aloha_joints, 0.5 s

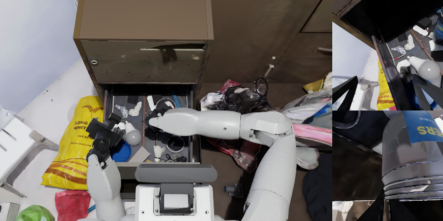R joints -71 -26 99 104 58 -40 100, 536 -19 173, 45 -37 -81, 72 69 9, 8. L joints -14 -5 8 -140 -70 47 69, 445 259 265, 77 2 -64, -32 -85 -42, 89. Camera 24 30 1418, 39 -1 -92, 1 -100 1
[-0.243, -0.087, 0.134, -2.445, -1.227, 0.825, 1.197, 0.99, -1.244, -0.462, 1.720, 1.807, 1.013, -0.699, 1.737, 0.09]

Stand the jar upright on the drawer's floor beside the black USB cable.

[-0.243, -0.087, 0.134, -2.445, -1.227, 0.825, 1.197, 0.99, -1.344, -0.483, 1.882, 1.835, 0.955, -0.790, 1.735, 0.00]
